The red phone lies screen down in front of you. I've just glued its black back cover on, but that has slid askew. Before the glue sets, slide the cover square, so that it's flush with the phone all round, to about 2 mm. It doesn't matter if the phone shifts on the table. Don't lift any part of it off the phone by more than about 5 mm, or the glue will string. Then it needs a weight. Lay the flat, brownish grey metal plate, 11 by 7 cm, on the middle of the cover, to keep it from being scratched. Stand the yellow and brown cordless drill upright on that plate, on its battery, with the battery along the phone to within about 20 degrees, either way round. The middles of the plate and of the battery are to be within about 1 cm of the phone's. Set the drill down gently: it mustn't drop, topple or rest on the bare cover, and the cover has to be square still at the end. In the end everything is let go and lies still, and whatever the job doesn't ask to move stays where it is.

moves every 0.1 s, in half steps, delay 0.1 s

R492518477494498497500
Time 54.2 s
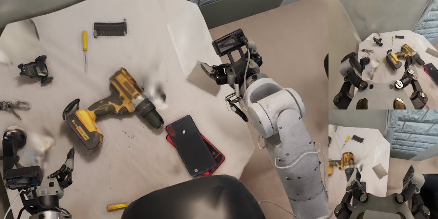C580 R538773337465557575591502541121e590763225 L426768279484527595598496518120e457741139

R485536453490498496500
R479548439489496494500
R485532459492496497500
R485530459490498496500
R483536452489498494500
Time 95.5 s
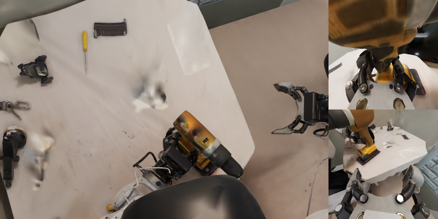C580 R568793304402517510510505599119e636712254 L522792296564494577576521438055e437758188

L500512494497500503492
L500512494497500503490
L500510494499500501493
L500508497499500501495
L500506497
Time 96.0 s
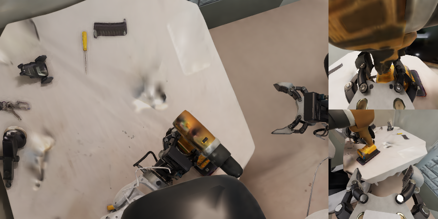C580 R568793304402517510510505599119e636712254 L522792296564494577576521439056e438758188

L500504497
L500502497
hold
hold
L501502499499502499520
L501502499499502499520
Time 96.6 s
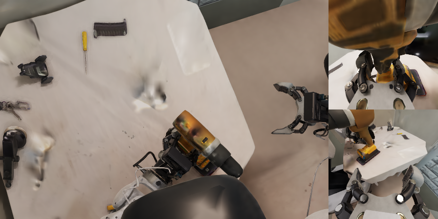C580 R568793304402517510510505599119e636712254 L523792296564495577576521438057e437758188

L499500501500500500513
L497500503
hold
hold
hold
L499500501500500500532
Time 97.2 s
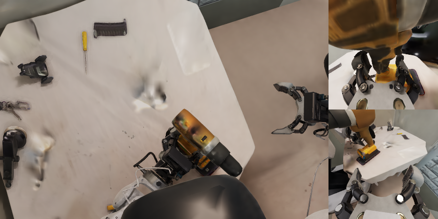C580 R568793304402517510510505599119e636712254 L523792295564495576576520438073e437758188

L499500501500500500532
L499500501500500500520
hold
hold
hold
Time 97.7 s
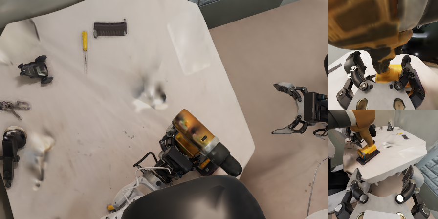C580 R568793304402517510510505599119e636712254 L523792295564495576576521438104e437758188

hold
L486498486500498500500
L475496472500496500500
L473498465500494500500
L479496467
L483496474
L489498486
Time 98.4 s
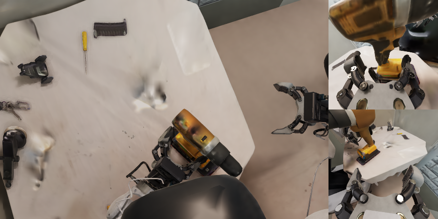C580 R568793304402517510510505599119e636712254 L517792289562495578577521440104e433756182

L492498489500496500500
L492498489
L492498486
L490498487
L490498487
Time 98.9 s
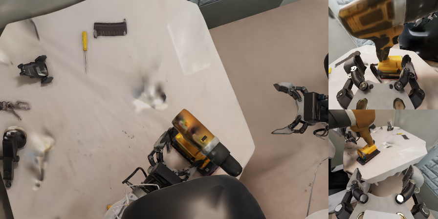C580 R568793304402517510510505599119e636712254 L514792286561495579578521441104e431755179

L490498487500498500500
L494498491
L500498494
hold
hold
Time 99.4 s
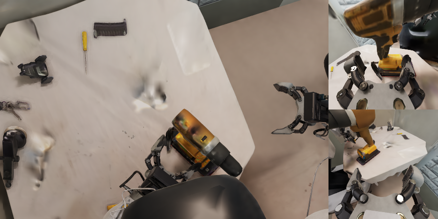C580 R568793304402517510510505599119e636712254 L513791285560495580579521442104e430754177

hold
hold
hold
hold
hold
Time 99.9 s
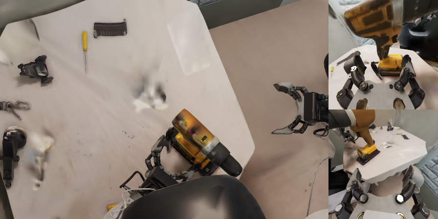C580 R568793304402517510510505599119e636712254 L513791284560495580579521442104e430754177

hold
hold
hold
hold
hold
